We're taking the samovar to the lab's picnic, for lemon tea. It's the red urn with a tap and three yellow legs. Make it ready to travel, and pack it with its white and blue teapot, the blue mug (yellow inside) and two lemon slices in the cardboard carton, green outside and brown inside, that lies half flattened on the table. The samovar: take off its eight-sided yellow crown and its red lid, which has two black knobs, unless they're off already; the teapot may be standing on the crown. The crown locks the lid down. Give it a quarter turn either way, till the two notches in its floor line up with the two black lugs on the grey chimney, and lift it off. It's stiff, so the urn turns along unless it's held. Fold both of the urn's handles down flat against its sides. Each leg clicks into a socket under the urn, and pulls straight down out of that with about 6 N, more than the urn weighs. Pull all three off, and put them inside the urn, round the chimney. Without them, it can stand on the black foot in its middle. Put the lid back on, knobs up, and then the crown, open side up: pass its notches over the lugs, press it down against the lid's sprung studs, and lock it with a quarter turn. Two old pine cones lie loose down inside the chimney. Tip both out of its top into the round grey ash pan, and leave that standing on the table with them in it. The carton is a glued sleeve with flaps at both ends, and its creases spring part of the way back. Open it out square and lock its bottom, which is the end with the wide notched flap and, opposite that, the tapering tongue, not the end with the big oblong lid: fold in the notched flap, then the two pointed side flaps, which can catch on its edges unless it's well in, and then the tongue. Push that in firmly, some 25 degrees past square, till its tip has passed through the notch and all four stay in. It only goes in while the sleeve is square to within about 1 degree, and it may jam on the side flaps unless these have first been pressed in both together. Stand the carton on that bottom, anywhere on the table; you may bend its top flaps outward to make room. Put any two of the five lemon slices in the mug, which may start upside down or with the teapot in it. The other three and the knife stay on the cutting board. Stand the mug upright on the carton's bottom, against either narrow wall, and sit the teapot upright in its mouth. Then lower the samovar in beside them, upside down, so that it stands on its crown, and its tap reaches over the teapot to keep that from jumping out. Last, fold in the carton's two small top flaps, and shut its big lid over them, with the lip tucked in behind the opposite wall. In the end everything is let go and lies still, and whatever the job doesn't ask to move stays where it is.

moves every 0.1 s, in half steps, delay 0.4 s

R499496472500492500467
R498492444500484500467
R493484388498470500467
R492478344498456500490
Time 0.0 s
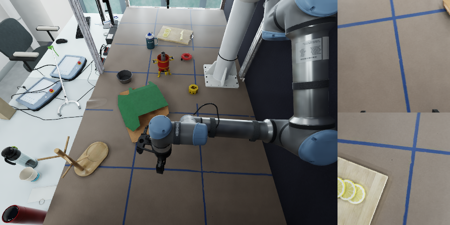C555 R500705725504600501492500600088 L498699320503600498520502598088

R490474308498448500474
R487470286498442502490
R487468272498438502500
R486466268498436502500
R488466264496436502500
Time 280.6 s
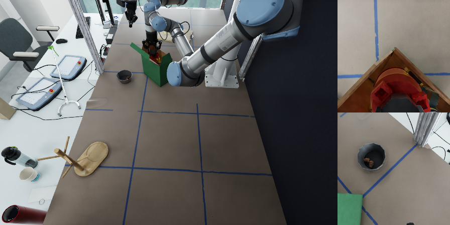C555 R430672569482597482432501574000 L473700526500600499600500494051

L502500500498500500511
L500498500498500500511
L500498500500500500510
hold
L500496502
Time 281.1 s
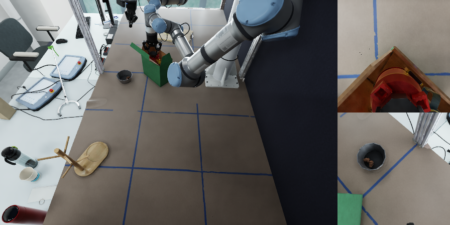C555 R430672569482597482432501574000 L474702526499600499600500494051

L500496502
L500496502
L500496502
hold
hold
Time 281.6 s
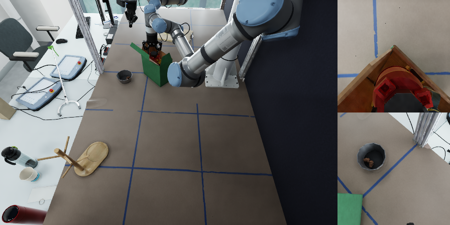C555 R430672569482597482432501574000 L474703526500600498600500494061

hold
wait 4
L500480500
L500456500
L500412500
L500372500
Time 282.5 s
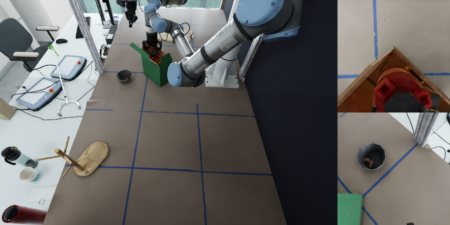C555 R430672569482597482432501574000 L474702526499600499600500494061

L510348490508492506460
L521334479515486513460
L548366452541466530460
L571404425564448545490
R517504483 L590438402586436552460
R533510467 L606458390602430556468
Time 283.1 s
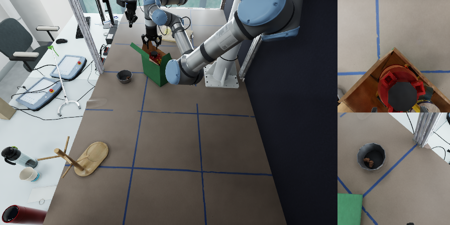C555 R430672569482597482432501574000 L474688526499600499600501495061

R558516440 L617464383616430551479
R579524419 L621464379626432547479
R579524417 L610464391618444535488
R575524423 L596466402605454528500
R567520431 L584468412595464520500
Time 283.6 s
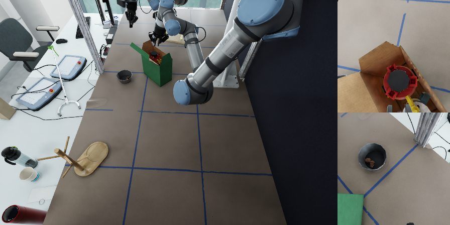C555 R432672567482597482432501574000 L483676515472592528595522523017

R561518437 L575474421585472517500
R573522427 L554508442571480513500
R582526413 L536542458558484510500
R571540425 L517570477538490506500
R556552440 L502584494524494503500
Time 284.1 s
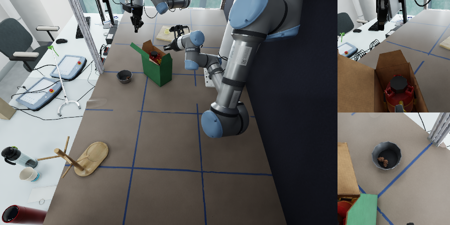C555 R443675556482597482432501574000 L498672500444558560579515559000

R536558460 L494582504512496502500
R521562477 L490576510506498500500
R517550483 L487556517
R519538483 L483540521
R525524475 L477526527
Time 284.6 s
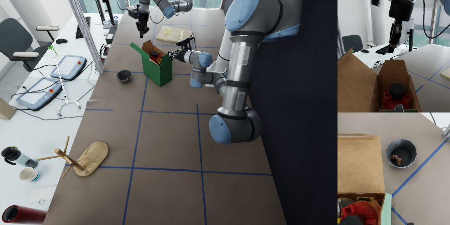C555 R453680545482597483432501574000 L502677495437536569574501567000

R533516469 L471518531
R540510458 L462512542
R550504448 L454510548
R552514446 L452522552
R550526444 L452532550
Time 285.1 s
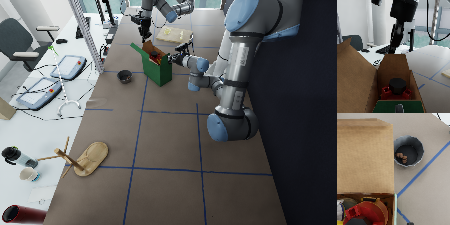C555 R456687542482597482432501574000 L500684498437535569573500568000

R542538454 L460544544
R534544463 L467550535
R525540473 L477546525
R517538481 L485540517
R510528490 L492530508
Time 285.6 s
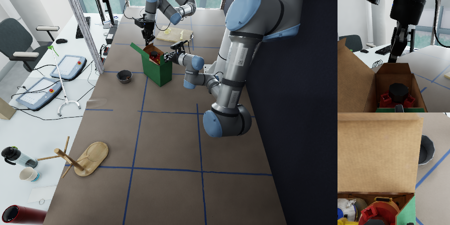C555 R462689535482597483432500574000 L494686505437535569573499568000

R506520496 L496520504
R504512498 L498514502
R502508500 L500510500
R502506502 L500508500
R502506502 L502506500
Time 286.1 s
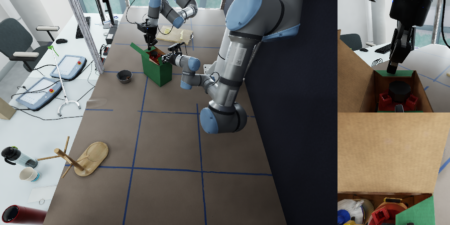C555 R466694531482597482432501574000 L490692508437535569573499568000

R502504502 L502504500
hold
hold
hold
hold
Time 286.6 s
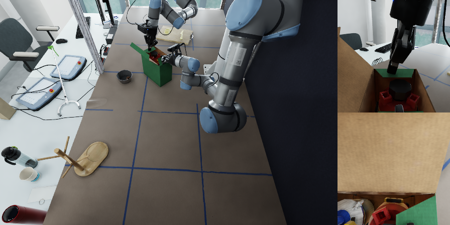C555 R466695530482597482432501574000 L490693509437535569573500568000

hold
R500478500 L513492483
R500456500 L527484469
R540444496494500506500 L548470446
R578436491490500510500 L565460429
R628452487483500519500 L552464414493506518540
R668474485479500521500 L534470405483512535540
R694488484477500525500 L496486406474520557540
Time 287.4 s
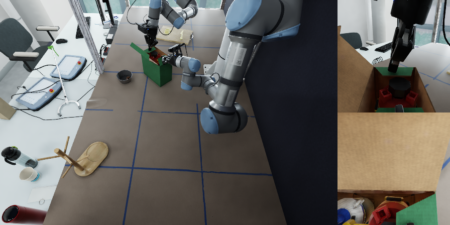C555 R467694531482597483432501574000 L491693507437535569573499568000

R707496483475500527500 L466502409465524574540
R696498484475500525500 L442514414459526586540
R680500487477500523500 L427522417454524592540
R640498490481500519500 L421526419452522596540
R606498492487500515500 L417526421452520598540
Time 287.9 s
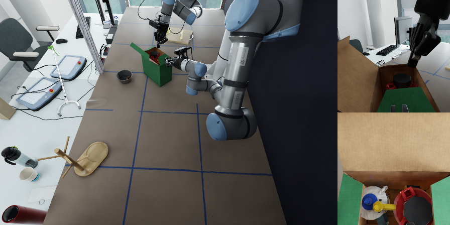C555 R486688529473593475432500574000 L498689495436532570576512564020

R568496495490500508500 L416524447459514584539
R540496496494500504500 L415520471467510567525
R522496497 L424516501478506545511
R510498498 L431510525485504529508
R504498498 L441508536493502514500
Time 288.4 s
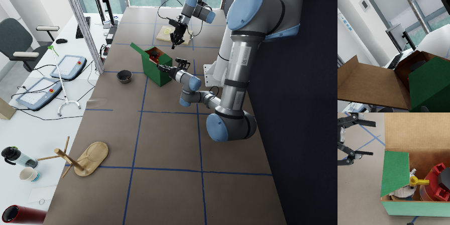C555 R510689527463586466432500573000 L487693483433517572566559547070

L450504540496502508500
L463502532
L475500521
L487500513
L492498506
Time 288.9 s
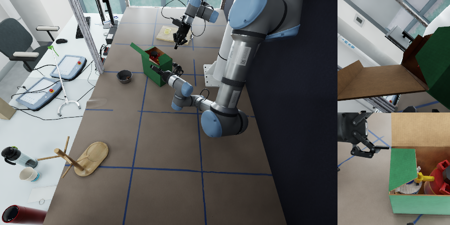C555 R514689526462585464432501573000 L477695482432510573551578536088

L496498502
hold
hold
hold
hold
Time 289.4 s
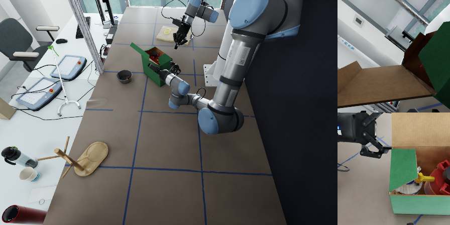C555 R514689526462585464432501573000 L473696486433510573550579536088

L504496502490500510500
L506490506479502523500
L517484515458504546500
L527478525441508565500
L537478532427510577500
L544478538419510585500
L546482542416512592500
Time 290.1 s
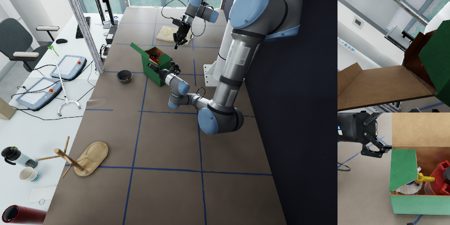C555 R514688526462585464432501573000 L473695486433509573547582533088

L546488544414512594500
L546494544412512594500
L546500544412512596500
L544506542414512594500
L540512540416512592500
